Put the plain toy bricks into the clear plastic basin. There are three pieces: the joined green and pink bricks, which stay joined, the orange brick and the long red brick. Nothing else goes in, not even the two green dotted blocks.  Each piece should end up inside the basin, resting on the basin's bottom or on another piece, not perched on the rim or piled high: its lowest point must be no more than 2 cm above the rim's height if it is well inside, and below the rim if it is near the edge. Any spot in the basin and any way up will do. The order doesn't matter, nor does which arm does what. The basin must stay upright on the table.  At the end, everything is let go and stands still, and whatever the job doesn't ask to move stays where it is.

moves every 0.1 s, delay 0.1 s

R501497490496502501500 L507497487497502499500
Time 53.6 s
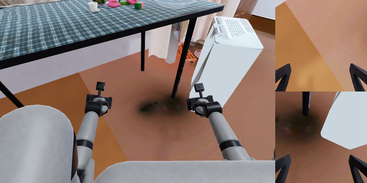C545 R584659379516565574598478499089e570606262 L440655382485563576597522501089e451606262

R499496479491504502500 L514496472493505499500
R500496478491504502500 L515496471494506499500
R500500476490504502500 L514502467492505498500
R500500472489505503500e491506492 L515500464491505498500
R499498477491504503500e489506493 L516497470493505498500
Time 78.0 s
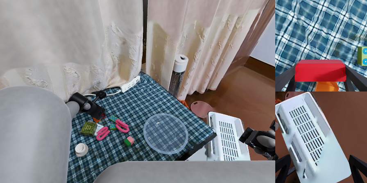C545 R624648309545579543569500428089e549614232 L441667366523591534583500444065e428584272

L503463497
L514473492
L521482489500501502490
L529495483
L531501482499502500490
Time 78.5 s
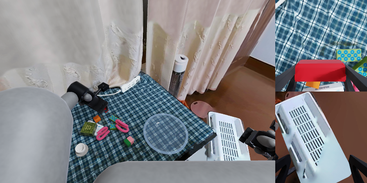C545 R624648309545579543569500428089e549614232 L450652364523591534582501443065e424582269

L533503481
L534502482500502500490
L538501483
L537501483500502499490
L537501483
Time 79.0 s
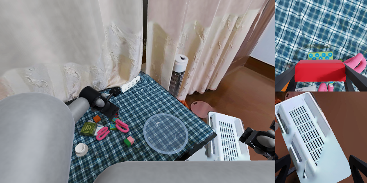C545 R624648309545579543569500428089e549614232 L464654356523591533580501441065e426586266

L536500483500502500490
L537500483
L536500484500502499490
L536500484
L536499484500502500490
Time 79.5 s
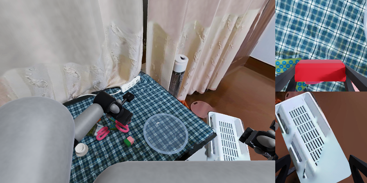C545 R624648309545579543569500428089e549614232 L482655347525592532579500438065e433593264

L536499484
L535498485501502500490
L535498485
L535499484500502499490
L535498485e518509498
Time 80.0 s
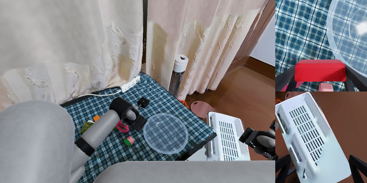C545 R624648309545579543569500428089e549614232 L498655340526592530577500436065e440599262

L534497486501502500490
L535499484
L535500484500501500490
L533504484499501500490
L531506485
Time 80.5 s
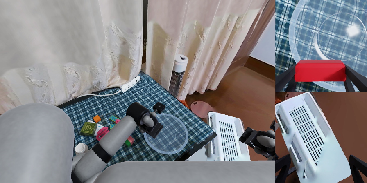C545 R624648309545579543569500428089e549614232 L515655332527591530574500433065e450604261

L518504491500501500490
L511510494
L506516497e511505491
L508516496e512506490
L511511494
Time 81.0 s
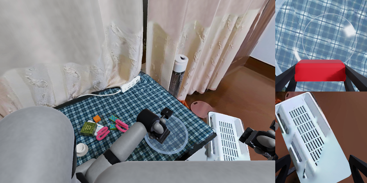C545 R624648309545579543569500428089e549614232 L522661329526592530574501432065e456606259

L506509497
L503508499
L502508499
L502508498
L502507498
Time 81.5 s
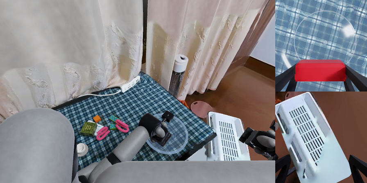C545 R624648309545579543569500428089e549614232 L523665328527592530574500433065e458607257

L502506498
L503506498e505502494
L502503498e505502495
L503501498
hold
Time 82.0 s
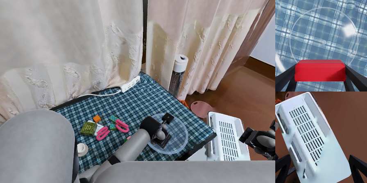C545 R624648309545579543569500428089e549614232 L524668327527592530573501432065e459608256

hold
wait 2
L501499499500500500514
L500499499500500500514
L500500499500500500513
hold
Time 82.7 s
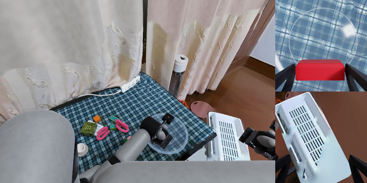C545 R624648309545579543569500428089e549614232 L524668327527592530573500432075e459608256

hold
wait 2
L500486500
L500473500
L494465504
L487468506
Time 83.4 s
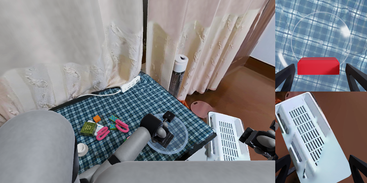C545 R624648309545579543569500428089e549614232 L525661327528591529573499432077e457607257

L475479510500501502500
L465490513
L461497513500502503500
L463498512500502502500
L464497513499502501500
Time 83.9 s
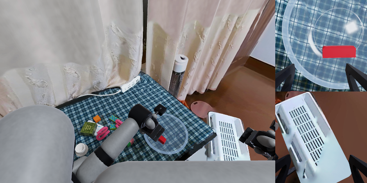C545 R624648309545579543569500428089e549614232 L511656331527592527572499430077e448603260

L463496515
L464496515500502502500
L464497513e471477509
L464498513500502502500
L458499515500501503500
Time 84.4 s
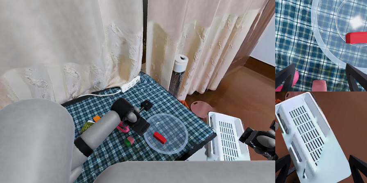C545 R624648309545579543569500428089e549614232 L497655337528593525570498428077e436596263

L459499515
L461498514500501502500
L462499513499502502500
L462499513499501502500
L461497515500501503500
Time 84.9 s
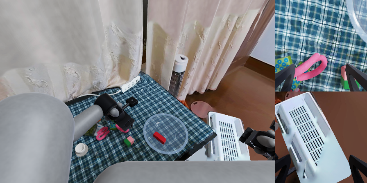C545 R624648309545579543569500428089e549614232 L477656344527594523568499426077e425585265

L462497513
L462498513500501502500
L461498514499501502500
L460497514
L461495516500501502500
